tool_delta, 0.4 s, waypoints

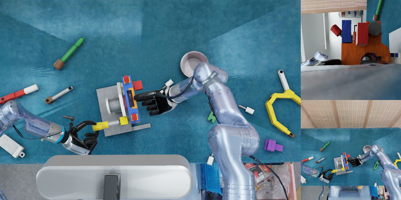R -49 991 166, -98 -1 19, -1 100 0, 35, tips -17 92 118, -34 117 143, -35 76 91, -47 74 74, -61 70 60. L -188 1033 75, 47 55 69, 17 71 -69, 25, tips 8 95 117, 30 113 145, 31 83 91, 43 84 73, 56 79 58. Camera 1152, 0 99 16, 100 0 0

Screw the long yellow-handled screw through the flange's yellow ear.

R499501500500500500465t500500501i500499500 L510500506500500500475t500500500i500500500
